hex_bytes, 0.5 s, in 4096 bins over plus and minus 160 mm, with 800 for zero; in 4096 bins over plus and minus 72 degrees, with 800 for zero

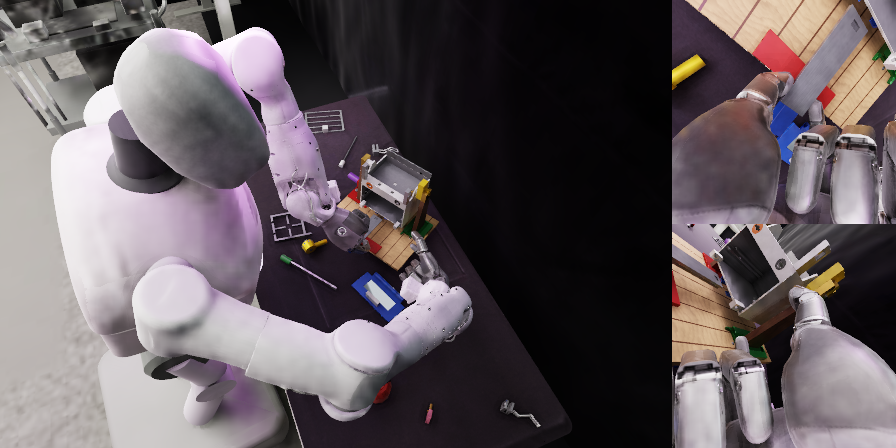R 176 938 580, -50 -10 86, -9 -98 -17, 68, tips -61 -55 199, -57 -135 199, -27 -77 96, -7 -80 91, 11 -88 81. L 49 988 634, 42 77 48, 76 -1 -64, 28, tips -48 77 193, -48 114 194, -27 77 97, -6 80 92, 12 87 83. Camera 1063, -1 83 56, 100 1 0

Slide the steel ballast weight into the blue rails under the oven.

8008008008008008003FF80080080080080080080080080080080080080080080081C8177F57FC805800D89800800800800800800800800800800800800800800800
